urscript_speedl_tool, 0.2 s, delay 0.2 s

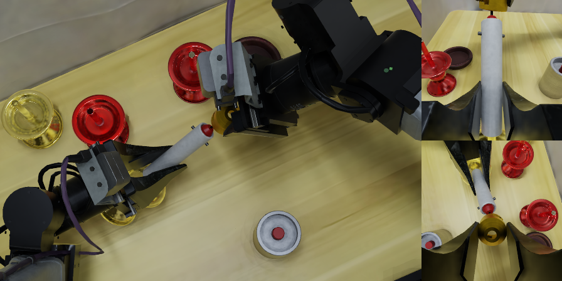R 21 753 211, -80 58 -15, -19 -2 98, 35. L -50 837 176, 89 -5 46, 45 -3 -89, 24. Camera 958, 0 97 23, 100 0 0

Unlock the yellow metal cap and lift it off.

speedl(in_tool([0.024, 0.004, -0.036, -0.01, -0.04, -0.01]), a=5) # right
rq_move(183) # right
speedl(in_tool([0.000, 0.000, -0.001, 0.00, -0.01, 0.00]), a=5) # left
rq_move(216) # left
